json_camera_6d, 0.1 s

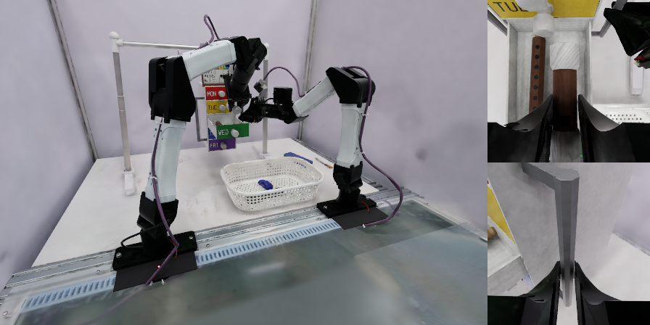R -7 -203 1003, -90 -19 40, 44 -36 82, 12. L -37 -206 841, -26 22 94, 95 -12 29, 23. Camera 456, 0 -91 -40
{"right": {"position": [-0.007, -0.203, 1.003], "rotation": [0.006, -0.913, -0.408, 0.443, -0.364, 0.819], "gripper": 0.012}, "left": {"position": [-0.037, -0.206, 0.841], "rotation": [-0.181, -0.968, 0.175, 0.948, -0.125, 0.292], "gripper": 0.023}}

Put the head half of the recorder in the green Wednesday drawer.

{"right": {"position": [-0.008, -0.203, 1.004], "rotation": [0.006, -0.912, -0.409, 0.444, -0.364, 0.819], "gripper": 0.000}, "left": {"position": [-0.035, -0.207, 0.843], "rotation": [-0.183, -0.967, 0.175, 0.950, -0.128, 0.284], "gripper": 0.000}}
